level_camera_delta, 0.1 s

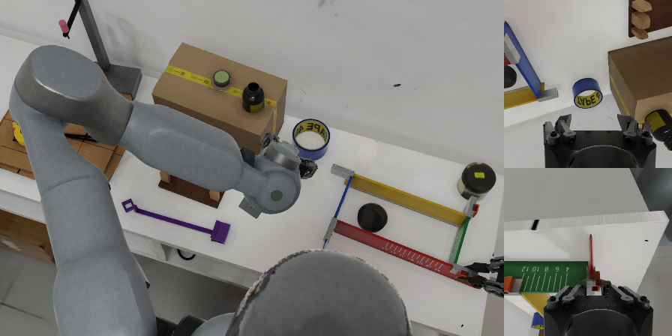R 446 1243 369, -65 71 28, -40 0 -92, 21. L 85 1104 588, 20 78 59, -83 -19 53, 75. Camera 1300, 0 90 44, 100 0 0

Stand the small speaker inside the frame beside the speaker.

R500500500500500500479 L482497508501503499501
